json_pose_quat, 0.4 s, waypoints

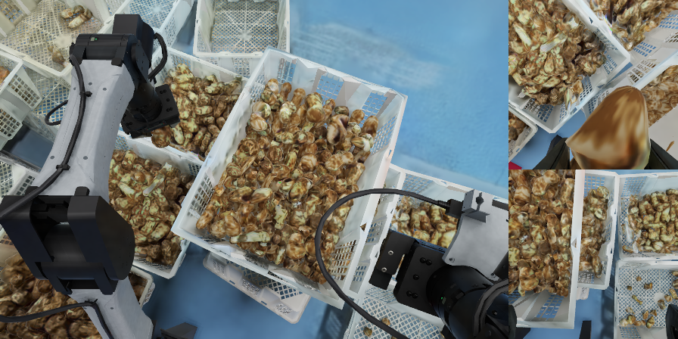R 272 -191 687, 47 0 -88, -1 -100 0, 98. L 402 288 519, 10 3 -99, 66 -75 4, 47. Camera 160 3 1119, 34 11 -93, 33 -94 1
{"right": {"position": [0.272, -0.191, 0.687], "rotation": [0.001, 0.971, -0.004, 0.240], "gripper": 0.098}, "left": {"position": [0.402, 0.288, 0.519], "rotation": [0.002, 0.935, 0.352, 0.051], "gripper": 0.047}}

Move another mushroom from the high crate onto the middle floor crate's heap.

{"right": {"position": [0.273, -0.191, 0.687]}, "left": {"position": [0.379, 0.408, 0.393], "rotation": [-0.005, 0.865, 0.498, 0.064], "gripper": 0.044}}
